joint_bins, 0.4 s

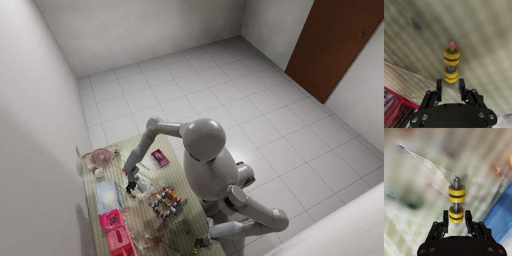R joints 61 46 -101 -69 -9 0 36, 482 -289 57, 27 14 -95, 85 43 31, 28. L joints 51 34 -1 -125 81 -16 -49, 184 266 74, 33 -11 -94, -72 61 -33, 28. Camera 327 463 1615, -26 -56 -79, -90 43 0

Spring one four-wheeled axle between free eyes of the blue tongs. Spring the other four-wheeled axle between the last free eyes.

128 128 128 128 128 128 128 101 107 127 144 133 129 128 99 101
